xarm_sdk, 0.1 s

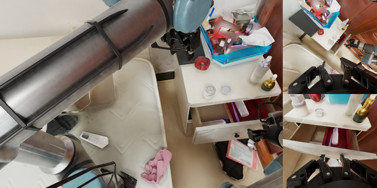R 440 -245 -50, 42 27 -87, 56 -83 1, 60. L 458 91 316, -10 -22 -97, -41 -88 25, 61. Camera 66 5 752, 43 31 -85, 35 -92 -16
right.set_servo_cartesian([440.0, -245.1, -49.6, 179.1, -29.9, 34.8])
right.set_gripper_position(580)
left.set_servo_cartesian([458.3, 91.0, 316.0, 165.8, 0.0, -25.3])
left.set_gripper_position(596)

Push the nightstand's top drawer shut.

right.set_servo_cartesian([460.6, -232.5, -51.0, 179.1, -32.0, 34.3])
right.set_gripper_position(579)
left.set_servo_cartesian([458.3, 91.1, 315.9, 165.8, 0.0, -25.3])
left.set_gripper_position(602)
